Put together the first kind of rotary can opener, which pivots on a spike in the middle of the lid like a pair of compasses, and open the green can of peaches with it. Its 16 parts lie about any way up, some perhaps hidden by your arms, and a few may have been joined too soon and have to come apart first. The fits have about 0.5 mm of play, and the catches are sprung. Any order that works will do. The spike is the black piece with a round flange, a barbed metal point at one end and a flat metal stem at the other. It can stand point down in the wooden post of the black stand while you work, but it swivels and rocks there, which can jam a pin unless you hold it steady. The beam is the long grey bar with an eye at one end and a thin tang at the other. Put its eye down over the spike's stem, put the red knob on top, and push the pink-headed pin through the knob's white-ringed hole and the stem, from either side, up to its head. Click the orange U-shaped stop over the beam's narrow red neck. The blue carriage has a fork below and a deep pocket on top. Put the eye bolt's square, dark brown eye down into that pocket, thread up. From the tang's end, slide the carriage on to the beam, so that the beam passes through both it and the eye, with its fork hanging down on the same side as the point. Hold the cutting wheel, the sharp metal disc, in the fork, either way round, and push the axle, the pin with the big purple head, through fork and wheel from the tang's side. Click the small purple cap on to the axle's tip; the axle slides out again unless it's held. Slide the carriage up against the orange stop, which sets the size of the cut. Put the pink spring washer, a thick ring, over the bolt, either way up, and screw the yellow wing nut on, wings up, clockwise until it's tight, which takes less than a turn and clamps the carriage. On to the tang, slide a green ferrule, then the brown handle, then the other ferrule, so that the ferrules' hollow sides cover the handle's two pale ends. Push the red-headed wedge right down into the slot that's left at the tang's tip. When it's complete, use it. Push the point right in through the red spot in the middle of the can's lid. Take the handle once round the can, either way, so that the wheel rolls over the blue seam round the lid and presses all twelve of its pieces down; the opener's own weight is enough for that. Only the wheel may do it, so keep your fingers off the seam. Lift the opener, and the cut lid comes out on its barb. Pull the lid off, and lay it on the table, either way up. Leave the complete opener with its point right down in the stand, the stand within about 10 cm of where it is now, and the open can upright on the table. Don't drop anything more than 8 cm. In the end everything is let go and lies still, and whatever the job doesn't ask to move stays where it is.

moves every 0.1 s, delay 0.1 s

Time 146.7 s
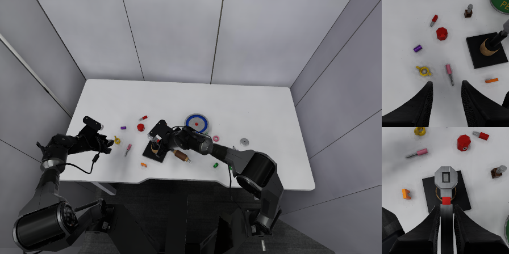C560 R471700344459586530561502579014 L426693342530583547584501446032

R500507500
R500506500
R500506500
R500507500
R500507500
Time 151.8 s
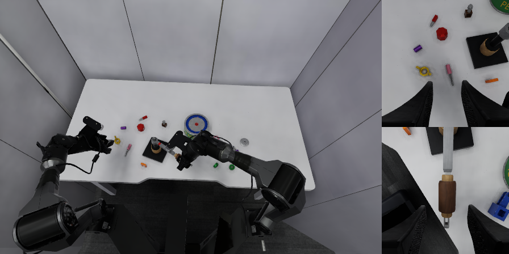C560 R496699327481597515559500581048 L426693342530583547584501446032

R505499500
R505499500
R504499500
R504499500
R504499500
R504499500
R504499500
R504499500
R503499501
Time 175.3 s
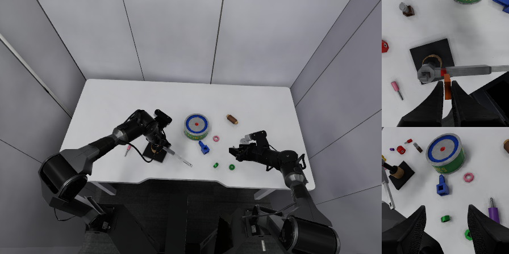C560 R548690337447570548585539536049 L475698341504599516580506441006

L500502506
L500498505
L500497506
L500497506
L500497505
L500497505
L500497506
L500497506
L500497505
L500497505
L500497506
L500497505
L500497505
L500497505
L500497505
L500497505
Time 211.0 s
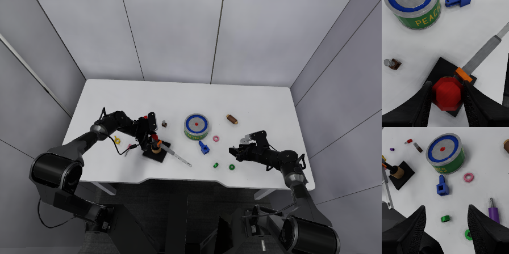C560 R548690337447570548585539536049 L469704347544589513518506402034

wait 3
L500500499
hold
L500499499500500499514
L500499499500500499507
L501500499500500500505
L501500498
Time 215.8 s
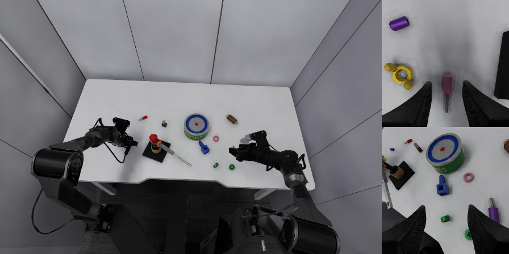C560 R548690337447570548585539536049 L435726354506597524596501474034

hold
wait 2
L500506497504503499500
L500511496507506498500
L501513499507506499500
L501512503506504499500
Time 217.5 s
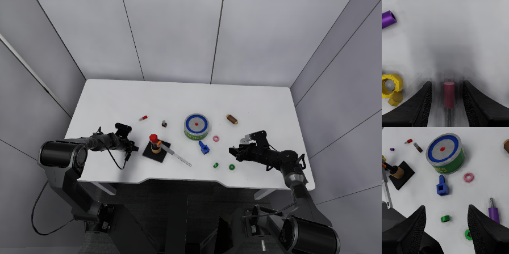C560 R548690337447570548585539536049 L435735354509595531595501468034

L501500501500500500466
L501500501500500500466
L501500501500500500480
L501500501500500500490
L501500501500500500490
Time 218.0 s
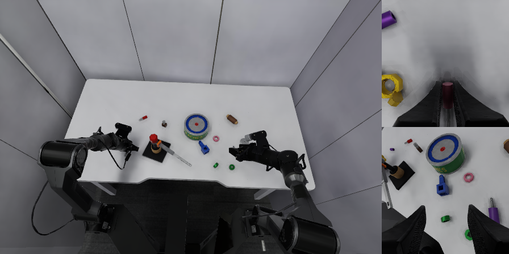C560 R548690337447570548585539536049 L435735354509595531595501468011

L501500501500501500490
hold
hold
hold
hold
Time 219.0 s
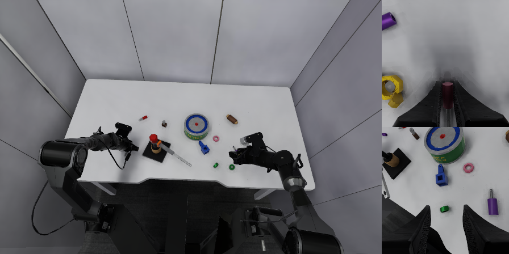C560 R546690333456578544588529537036 L435735355509595531595501468011

R470460523522498487500 L500480499
R453457529525496496500 L505470511500501499490
R441457531527494502500 L509463525502503499490
R430468528524491507500 L518455540503506499490
R423478524521489510500 L525449547503508500490
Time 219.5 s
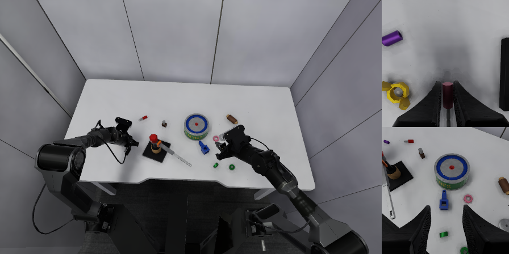C560 R529677339462570561587504549036 L437728359511595530594500466011

R419494516517487511500 L537450547501510501490
R418505509514485511500 L544456543498511503490
R422520501510485510500 L557469527495511504490
R427531497508485509500 L566476514494511505490
R438541492505486508500 L569484493494509506490
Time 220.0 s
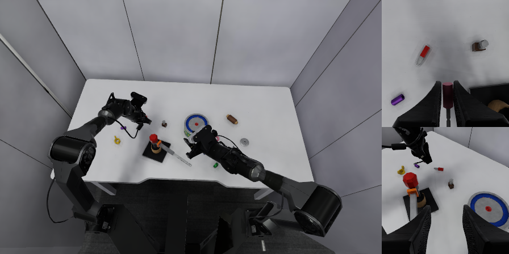C560 R498681343443554562575503566036 L456710378514595529587502451011

R446548488503486507500 L567487478494507506490
R460547486501488506500 L553490471495505505490
R472545485499490504500 L540490470496503505490
R485527489499494503500 L520492476498501503490
R492512493500497503500 L506494481
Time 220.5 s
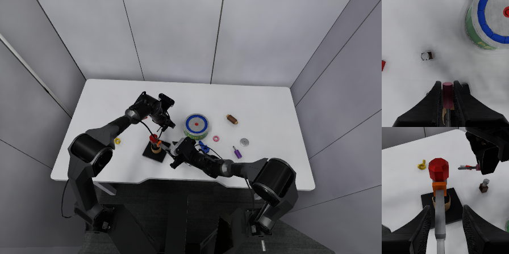C560 R480700339431550553564506577036 L480707368511597520581503442011

R497502497 L498495490
R498501498 L496493495
R500501498 L498492498
R500502498 L498492499
R500502498 L498492499
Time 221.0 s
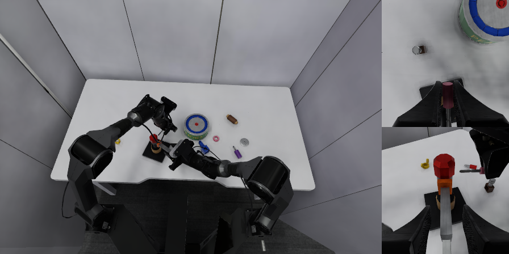C560 R479701339430548552563507578036 L481707365509598518581503442011

R500502498 L498492499
R500502498 L498492499
R500502498 L498492499
R500501498 L498492499
L498492499
L499494500
L500496500
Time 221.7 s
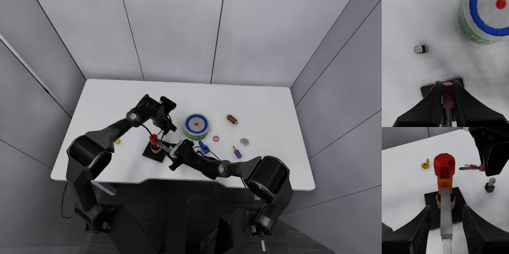C560 R479701338430548552563507578036 L480706365509598520582504442011

hold
hold
hold
hold
R496503502501499498500
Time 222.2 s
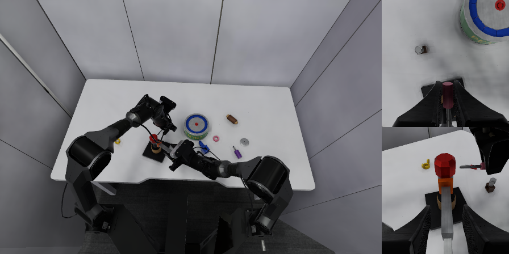C560 R479701338429548552562507578036 L480705365509598520582504442011

R492505504501498496500
R489505506501499497500
R489503508
R490503507
R494502506
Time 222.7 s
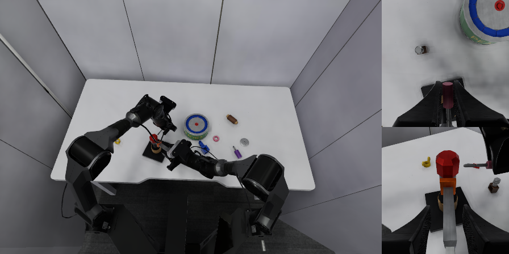C560 R476704339429549551562506579036 L480705365509597520582504442011

R494502506
R493502506
R492502507
R493501506
R495499505
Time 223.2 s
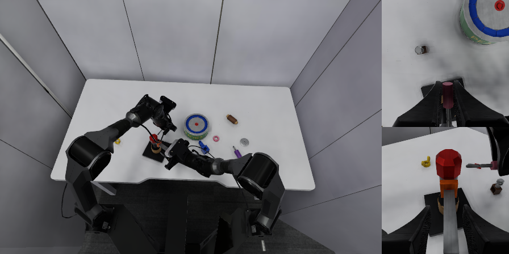C560 R474705340429549551561506579036 L480705365509597520582504442011

R497498504
R498498504
R499499503
R499499503
R499499503
R499499503
R499499503
R499498503
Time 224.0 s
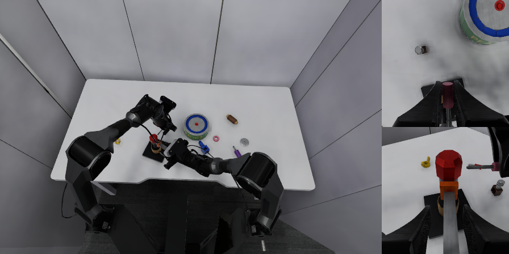C560 R473706341430549551561506579036 L480705365509597520582504442011

R499499502
hold
R500499501500500500464
R500499500500500500464
R500500500500500500479
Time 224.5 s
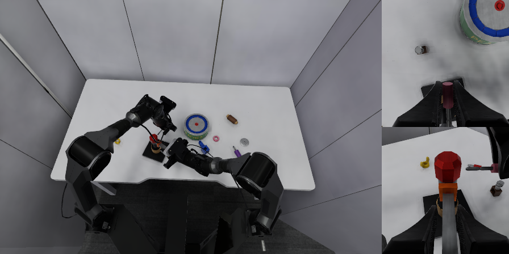C560 R473705342430549552562505579018 L480705365509597520582504442011

R500500500500500500486
R500499500500500500486
R500499500500500500486
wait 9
L499500497500501500490
L498499495500503500490
L498499496
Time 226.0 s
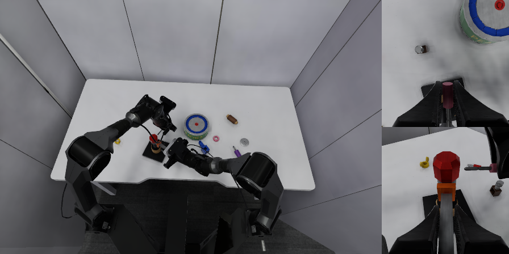C560 R473705342430549552562505579014 L480705364509598520582504442011

hold
hold
hold
hold
hold
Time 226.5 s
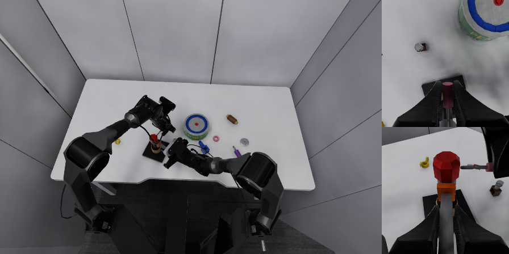C560 R473705342430550552562505578014 L479705363509598520580505441011

hold
hold
hold
hold
hold
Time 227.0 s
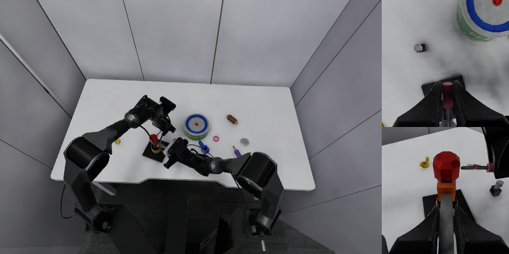C560 R473705342430550552562505578014 L480705363510597520580504440011

hold
L498500499
L498500497
L497500496
L497500496
L498500497
L499500498
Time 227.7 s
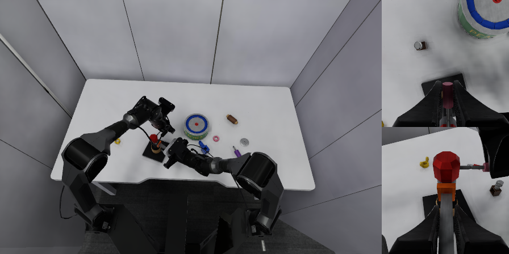C560 R473705342430550552562505578014 L479705362510597520580504440011

hold
hold
L498500498
L496500495
L496501495
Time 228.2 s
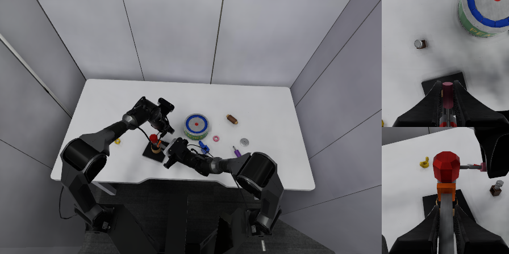C560 R473705342430550552562505578014 L478705361510597520580504440011

L496501495
L496500495
L496500495
L496500495
L496501494
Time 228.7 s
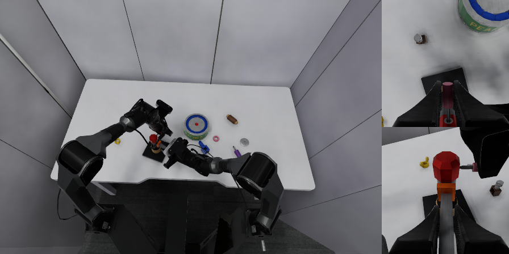C560 R473705342430550552562505578014 L476705359510597520580504440011

L496500494
L495501493
L495501493
L496500494
L495500494
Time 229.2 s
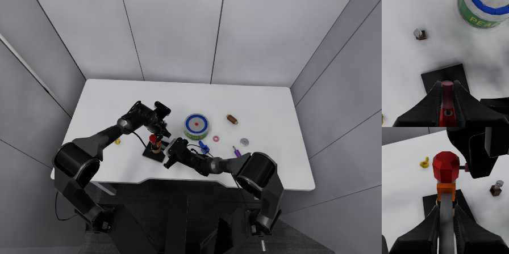C560 R473705342430550552562505578014 L475705357510597521580504440011

L495501493
L495500494
L497500497
L498501498
L499501498
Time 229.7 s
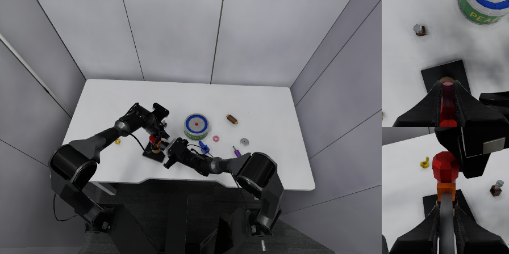C560 R473705342430550552562505578014 L474705355510597521580504440011

L499501498
L498501499
L498501499
L498501498
L499501498
L499501498
L498501498
L498501499
L498501499
L499501498
L499501498
L499501498
L498501499
L498501498
L499501498
L499501498
L498501499
L498501499
L498501498
L499501498
L499501498
L499501498
L498501499
L498501499
L499501499
L499501498
L499501498
R500500500500500500523 L498501499
R500500500500500500523 L498501499
R500500500500500500518 L499501499499500501523
L499501498499500501523
L499501499499500501517
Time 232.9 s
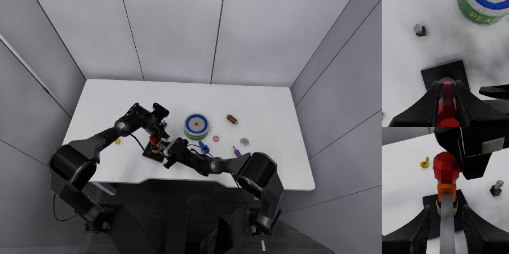C560 R473705342430550552562505578036 L474705355510597521580504440024

L499501499
L498501499
L498501499
L499501499
R508496495 L499501499
R516491490 L498501499
R519486488500500499515 L497492497
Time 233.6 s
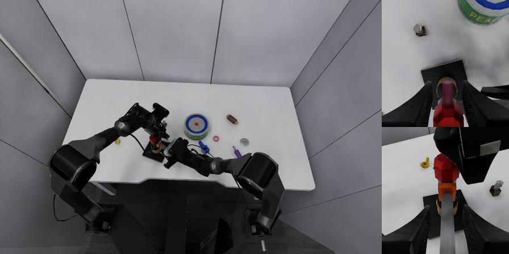C560 R474704341430549552562505578036 L474705355510597521580504440033

R517485488500500499515 L497483494
R516478495497502495507 L496477493
R516474501494505491500 L497473494
R534485510488510484500 L499481496
R552497517484514479500 L500490498
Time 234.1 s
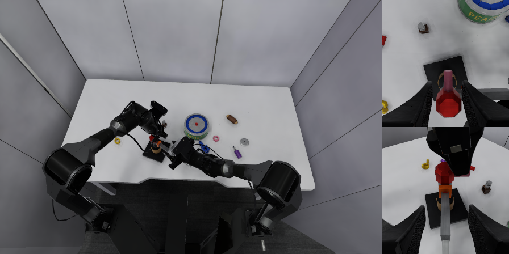C560 R481695338434554552564504577050 L472698354510597521580505441033

R569517519480518475500 L501496499
R576530516478517473500 L502498499
R575539511476516474500 L502498499
R573542507474516476500 L502498499
R558544508476514479500 L502498500
